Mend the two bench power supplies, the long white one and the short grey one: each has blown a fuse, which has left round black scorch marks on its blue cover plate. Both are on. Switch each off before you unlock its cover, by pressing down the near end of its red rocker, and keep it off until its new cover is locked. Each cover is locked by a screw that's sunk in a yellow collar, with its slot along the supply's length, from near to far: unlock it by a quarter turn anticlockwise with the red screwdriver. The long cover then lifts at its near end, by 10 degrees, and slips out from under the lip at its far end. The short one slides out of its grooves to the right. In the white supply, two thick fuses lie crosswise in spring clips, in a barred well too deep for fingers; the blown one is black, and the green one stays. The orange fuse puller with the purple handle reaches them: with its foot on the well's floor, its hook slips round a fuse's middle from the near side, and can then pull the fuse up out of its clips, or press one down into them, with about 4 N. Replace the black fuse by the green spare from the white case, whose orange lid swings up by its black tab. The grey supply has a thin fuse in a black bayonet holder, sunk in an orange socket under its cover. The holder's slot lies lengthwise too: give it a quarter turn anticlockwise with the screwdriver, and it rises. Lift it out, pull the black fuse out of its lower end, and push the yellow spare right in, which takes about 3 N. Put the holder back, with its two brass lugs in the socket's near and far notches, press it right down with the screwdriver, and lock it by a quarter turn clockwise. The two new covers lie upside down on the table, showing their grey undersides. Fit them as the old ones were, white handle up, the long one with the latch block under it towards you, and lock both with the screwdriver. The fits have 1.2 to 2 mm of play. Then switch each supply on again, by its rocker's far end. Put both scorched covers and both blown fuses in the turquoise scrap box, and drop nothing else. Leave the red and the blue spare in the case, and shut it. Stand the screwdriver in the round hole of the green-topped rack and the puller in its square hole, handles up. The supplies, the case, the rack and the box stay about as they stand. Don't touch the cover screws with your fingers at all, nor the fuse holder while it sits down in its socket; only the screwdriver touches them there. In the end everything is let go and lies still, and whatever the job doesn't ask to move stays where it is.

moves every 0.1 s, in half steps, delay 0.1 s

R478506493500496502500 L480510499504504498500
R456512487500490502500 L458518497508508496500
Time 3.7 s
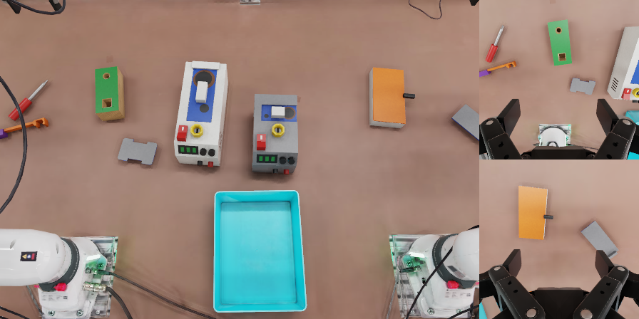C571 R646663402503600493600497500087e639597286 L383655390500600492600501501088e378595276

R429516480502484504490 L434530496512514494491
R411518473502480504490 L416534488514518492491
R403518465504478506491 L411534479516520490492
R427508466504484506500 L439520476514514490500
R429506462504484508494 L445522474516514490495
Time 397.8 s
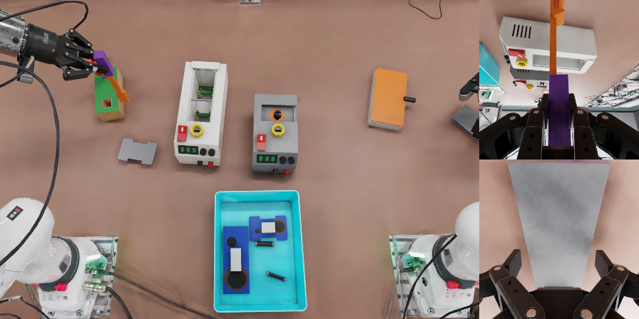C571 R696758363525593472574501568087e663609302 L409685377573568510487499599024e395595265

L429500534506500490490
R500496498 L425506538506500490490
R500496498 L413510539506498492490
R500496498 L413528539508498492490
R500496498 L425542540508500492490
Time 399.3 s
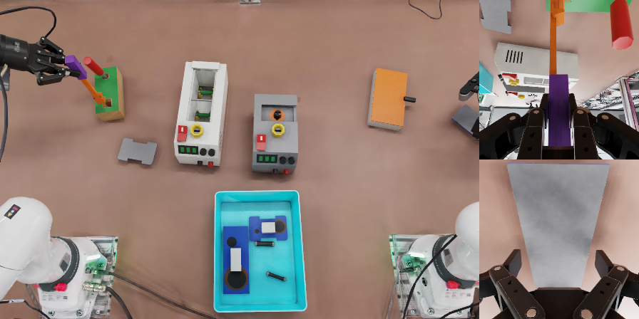C571 R696758363525593472574501568087e663609302 L388697382574565514482499598024e375594274

R500496498 L500534514506504498490
L500528514506504498490
L500524514506504498490
L500522514506504498490
R498500496 L500520512506504498490
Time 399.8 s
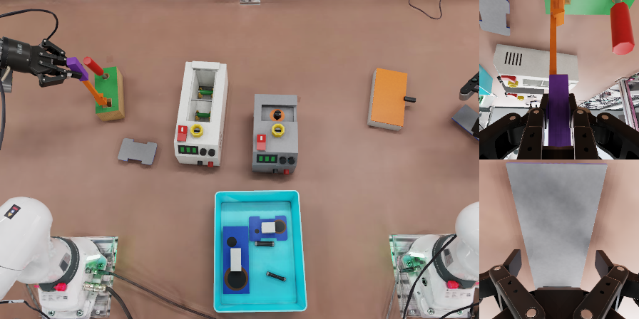C571 R696757363525593472574500568087e663609302 L388699382574565514482499598024e374595275

R498500496 L500518510504504498490
R498500496 L498512508
R498500496 L498504506
R498500496 L496496506
L496492506
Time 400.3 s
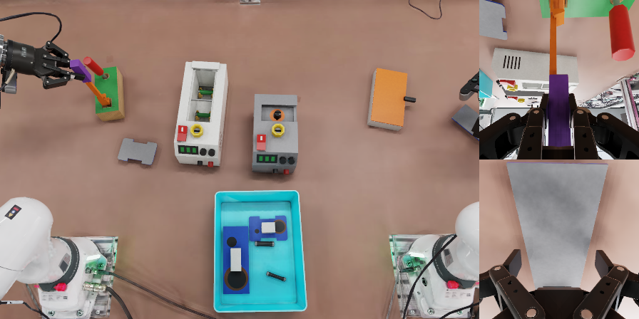C571 R696757363525593472573501568087e663609302 L388703383575564514484497599024e370595277

L498492504
L500494500
L502496498
L502498496
L500498496
L500498496
L500498496
L500498496
L500498496
L500498496
L500498496
L500498496
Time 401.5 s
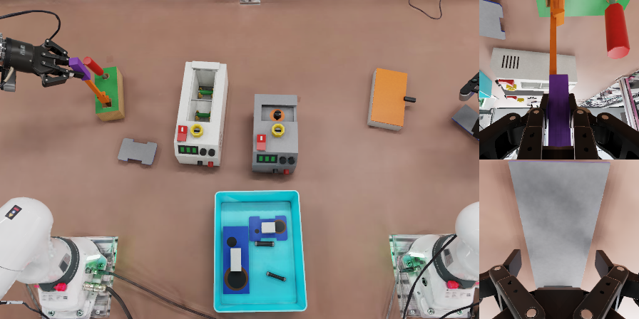C571 R696757363525593472573501568087e663608302 L387702384575564514484497599024e370595278

hold
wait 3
L500500496498502500490
hold
hold
L500502502
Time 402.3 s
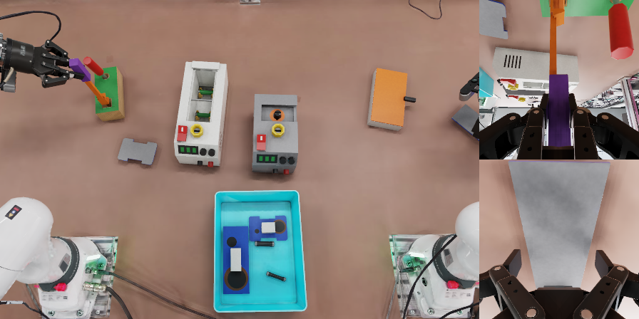C571 R696757363525593472573501568087e663608302 L388702383575564513484498599024e370595278

L500506502
L500508502
L500512502
L500516504
L500518504
L500518504
L500518504
L500518504
L500518504
L500516506
L502512506
L502508506
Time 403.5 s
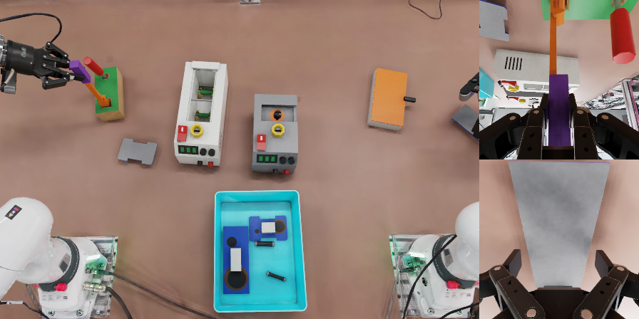C571 R696757363525593472573501568087e663608302 L387703383575565513484499599024e369595278

L504504506
L504500504
L504496504
L502494504
L502494504
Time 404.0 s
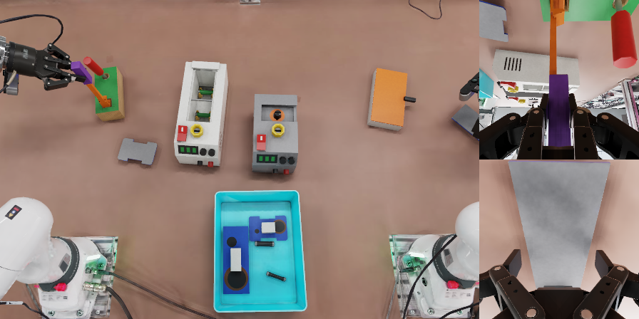C571 R696757363525593472573501568087e663608302 L388705383576564513484499599024e368596279

L500496502
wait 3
L500506500
L500512500
L500518500
L500518500
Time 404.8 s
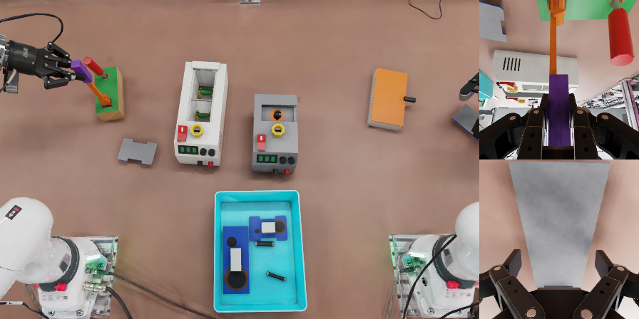C571 R696757363525593472574501568087e663608302 L387705384575565513485498599024e368596279

L502520498
L502522496
L502522496
L500526496
L502522496
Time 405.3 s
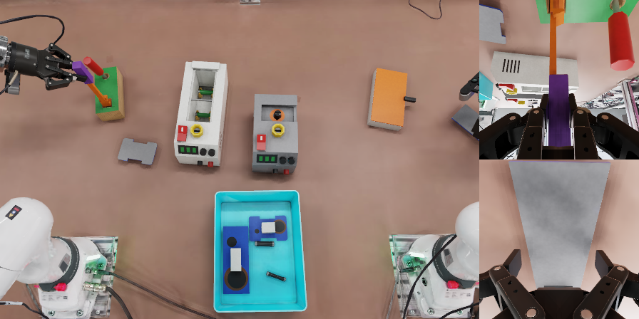C571 R696757363525593472574501568087e663608302 L387707384575564513485498599024e366596280

L502518496
L502512496
L502510496
L500508496
L500508496
L500508496
L502506496
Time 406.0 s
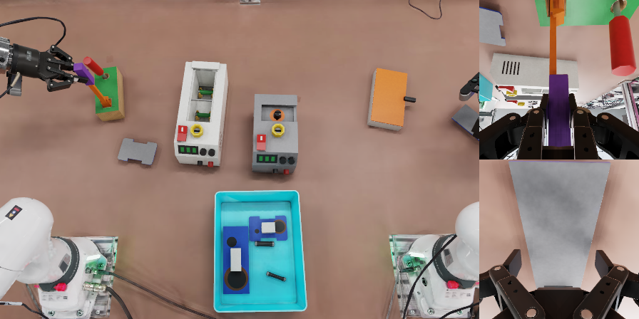C571 R696757363525593472574501568087e663608302 L387708384575564513485498599024e365597281

L502504496
hold
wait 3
L500504500
L500508500
L500516500
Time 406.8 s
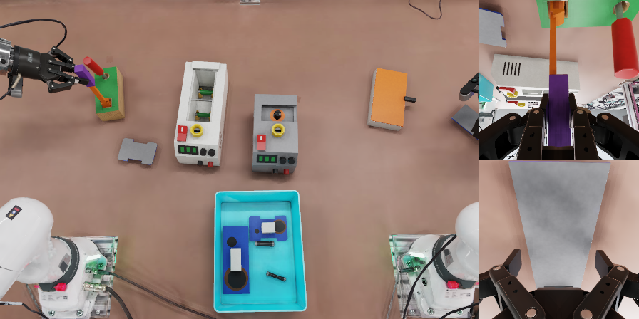C571 R696757363525593472574501568087e663608302 L388709384575564513485498599024e365597281

L500522502
L500526502
L500528502
L500520500
L500518500
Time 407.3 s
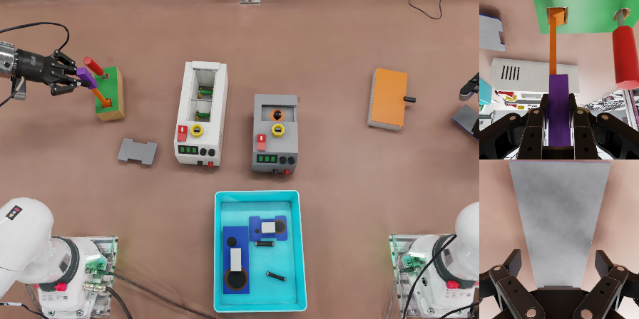C571 R696757363525593472574501568087e663608302 L388713384575564513484498599024e363598282

L500518500
L500516500
L500516500
L500518498
L500516498
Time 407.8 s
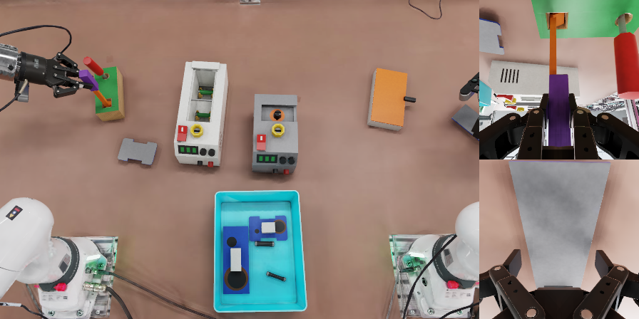C571 R696757363525593472574501568087e663608302 L388716384575564513484498599024e361598284

L500516498
L498510498
L498506500
hold
hold
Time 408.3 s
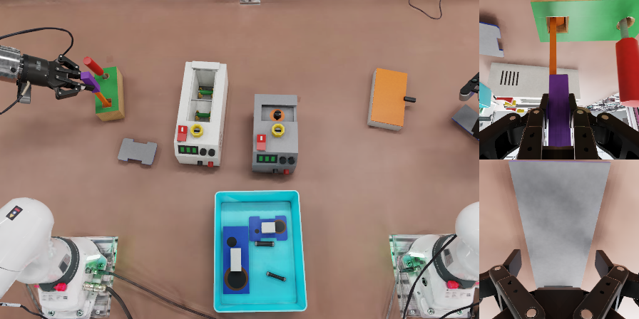C571 R696757363525593472574501568087e663608302 L388718384576564513484498599024e359599285

L498502500500500500529
L498502500500500500529
L498502500500500500529
L498500500500500500520
L498500500500500500507
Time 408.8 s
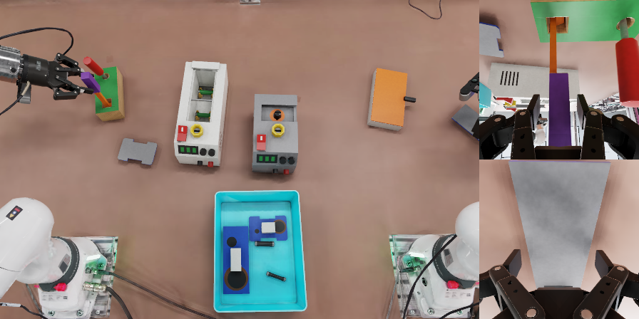C571 R696757363525593472574501568087e663609302 L388718384576564513484498599053e359599285

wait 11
R500504500
R500508500
R500512500
R500516500
R500520500
R500524500
R502526502
R502528502
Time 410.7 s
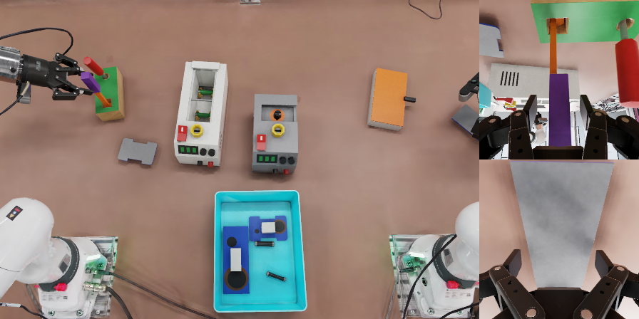C571 R696758362524593472574502568087e663609302 L388718384575564513484498599053e359599285

R504526504
R506526506
R508524508
R508524510
R510522510
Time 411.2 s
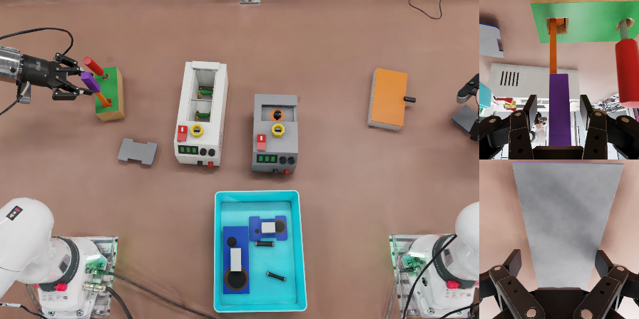C571 R695760361523593470574503568087e664610303 L388718384575564513484498599053e359599285

R510520512
R510518512504502496500
R512518512504502496500
R512518512504502496500
R510516510504500494500
